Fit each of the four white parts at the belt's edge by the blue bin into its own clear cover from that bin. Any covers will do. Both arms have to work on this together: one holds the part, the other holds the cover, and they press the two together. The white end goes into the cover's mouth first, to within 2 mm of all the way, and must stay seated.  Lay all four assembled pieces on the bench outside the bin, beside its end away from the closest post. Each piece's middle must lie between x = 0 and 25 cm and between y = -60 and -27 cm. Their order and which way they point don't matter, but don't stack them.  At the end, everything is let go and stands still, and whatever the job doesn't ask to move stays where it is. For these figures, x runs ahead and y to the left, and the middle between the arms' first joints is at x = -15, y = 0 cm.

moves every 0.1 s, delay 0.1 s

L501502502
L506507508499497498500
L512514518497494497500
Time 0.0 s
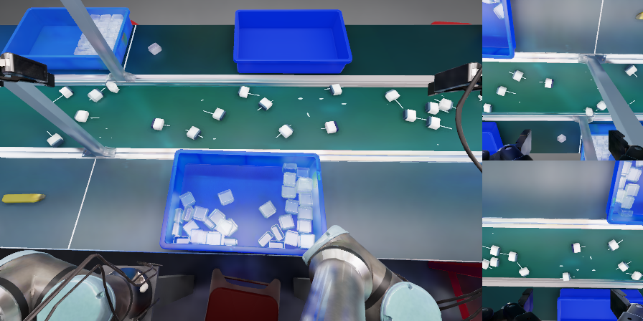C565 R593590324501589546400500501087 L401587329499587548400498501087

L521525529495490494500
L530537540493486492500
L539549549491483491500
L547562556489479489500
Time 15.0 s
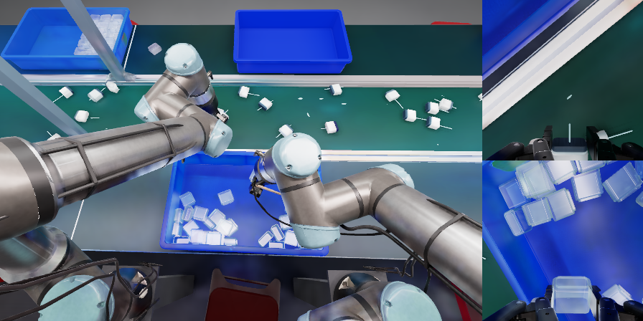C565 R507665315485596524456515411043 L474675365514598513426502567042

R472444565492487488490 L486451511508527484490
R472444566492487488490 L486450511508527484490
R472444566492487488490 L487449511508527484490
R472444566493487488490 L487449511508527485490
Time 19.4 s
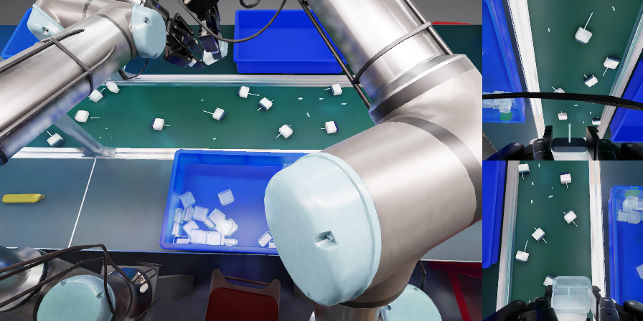C565 R483609373517599500498501400043 L473618374564577499502500600042

L503498500
L502498500
L502498500
L501499500
L501499500
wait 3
L501497499
L501495499
L503493499
L505492499
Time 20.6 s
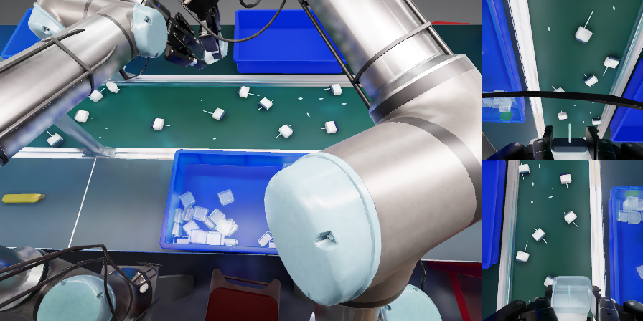C565 R483609373517599500498501400043 L474617374564577499501500600042

L507492499
L509491499
L509492499
L508493499
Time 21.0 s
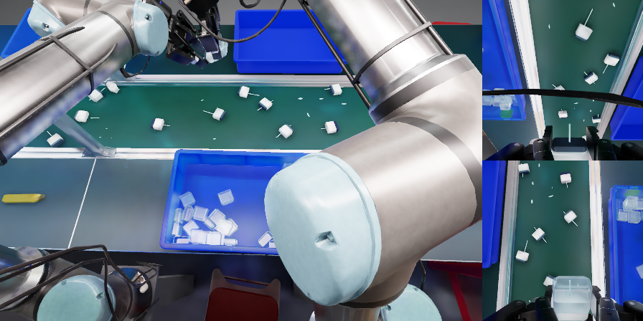C565 R483609373517599500498501400043 L475616374564577499502500600042

L508493500
L509492500
L509492500
R498500499 L509492499
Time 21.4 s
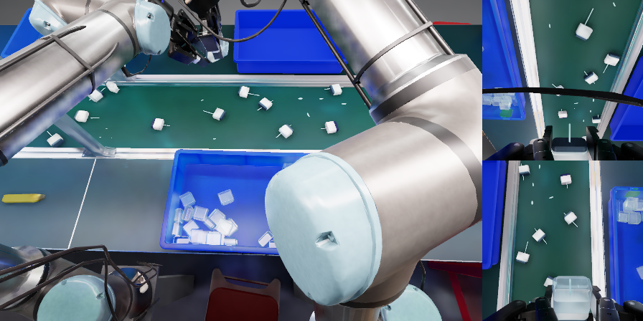C565 R484609373517599501498501400043 L476615374564577499501500600042

R499500500 L506495500
L505496500
L504496500
L504496500
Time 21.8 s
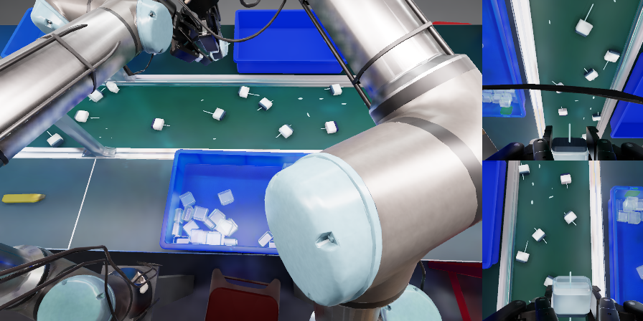C565 R484609373517599501498501400043 L478614374564577499501500600042

R498501500 L504496500
R498501500 L503497499
R498501500 L503497499
R498502500 L503497499
R498502500 L503497499
R498502500 L503497499
R498502500 L503497499
R498502500 L503497499
R498502500 L503497499501501499533
R498502500 L503497499501501499533
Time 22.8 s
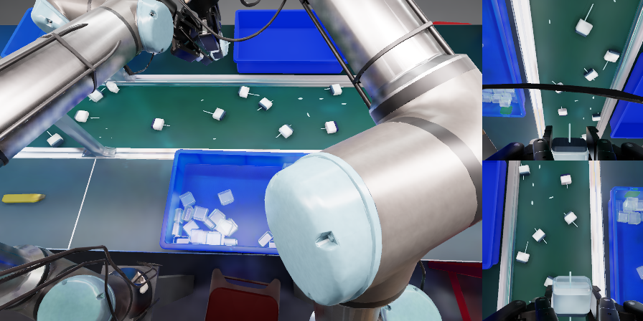C565 R484609373517599501498501400043 L478613374564577499501500600042

R498502500 L503497499501501499533
R498502500 L503497499501501499533
R498502500 L502497499500500499530
R500501500 L500499500500500500515
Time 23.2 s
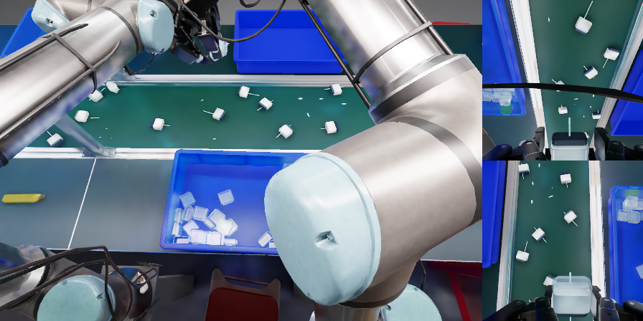C565 R483609373517599500498501400043 L479613374564577499502499600067

hold
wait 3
R504501502
R515505507499500500490
R533511514497500500490
